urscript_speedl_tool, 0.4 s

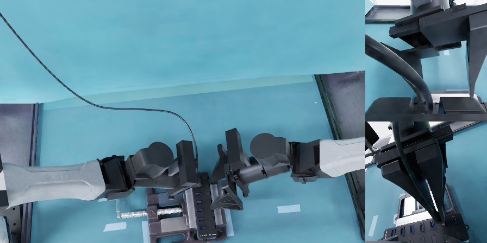R 76 873 212, -88 45 -17, 0 35 94, 74. L 34 878 238, 85 51 10, 11 0 -99, 6. Camera 963, 0 91 42, 100 0 0

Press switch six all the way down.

speedl(in_tool([-0.001, 0.001, 0.002, 0.00, 0.00, 0.00]), a=5) # right
rq_move(1) # right
speedl(in_tool([0.000, 0.000, 0.001, 0.00, 0.00, 0.00]), a=5) # left
rq_move(255) # left
